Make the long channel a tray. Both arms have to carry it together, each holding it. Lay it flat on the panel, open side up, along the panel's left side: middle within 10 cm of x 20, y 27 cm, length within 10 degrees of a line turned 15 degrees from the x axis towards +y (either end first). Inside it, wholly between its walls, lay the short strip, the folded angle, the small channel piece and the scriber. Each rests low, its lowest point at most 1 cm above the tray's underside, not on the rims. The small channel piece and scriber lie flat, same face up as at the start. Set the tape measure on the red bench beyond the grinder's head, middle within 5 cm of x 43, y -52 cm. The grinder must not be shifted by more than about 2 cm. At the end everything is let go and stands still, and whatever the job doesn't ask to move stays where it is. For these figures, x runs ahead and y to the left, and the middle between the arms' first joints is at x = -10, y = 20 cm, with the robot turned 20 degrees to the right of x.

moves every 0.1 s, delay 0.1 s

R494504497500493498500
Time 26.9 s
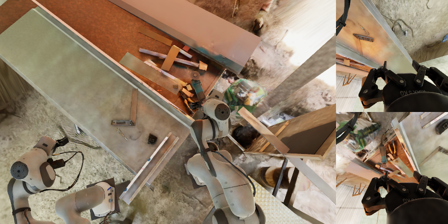C575 R545768339488589545404501471088e573722191 L342768282487588546403500474088e395723141

R489507493500487497500
R477515486500476495500
R470520481500466492500
R464526477500462491500
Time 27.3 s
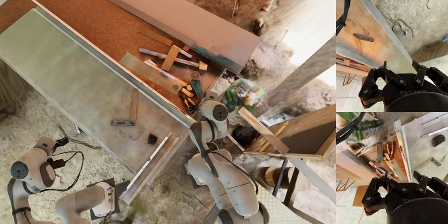C575 R538772335482590540417508445088e579723192 L342768282487588546403500474088e395723141

R463526477500462491500
R461528476500462491500
R460530476500462491500
R460532476500463491500
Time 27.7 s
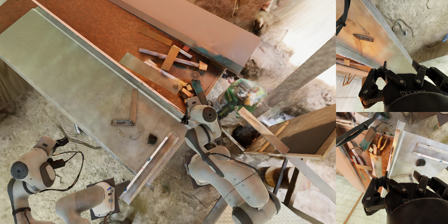C575 R521784324476593527464518408088e594723201 L342768282487588546403500474088e395723141

R459533477500463491500
R458534476500462490500
R457535477500462490500
R457537477500463491500
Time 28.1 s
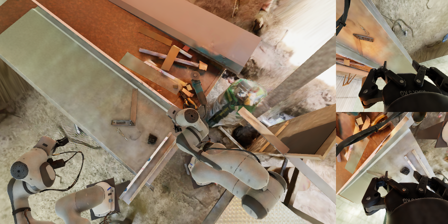C575 R504799313478597513524519405088e599715219 L342768282487588546403500474088e395723141

R458538477500463491500
R458540478500463491500
R458541479500464491500
R461544480499466491500
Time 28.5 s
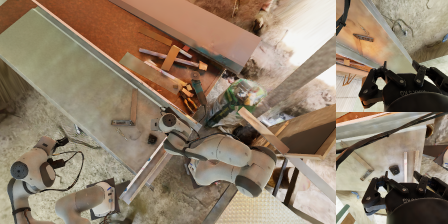C575 R486816302488599504575512435088e585702242 L342768282487588546403500474088e395723141

R463546481500468491500
R468549484500475494500
R472551486499481496500
R484542493499490498500
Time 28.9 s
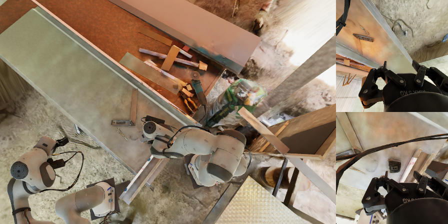C575 R472837294499600501596501473088e556696256 L342768282487588546403500474088e395723141

R490530498
R497512500
R500503499
hold
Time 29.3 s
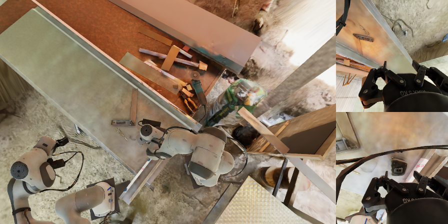C575 R468847293500600500598500478088e540698258 L342768282487588546403500474088e395723141

hold
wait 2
R501509499
R501519499
R499529500
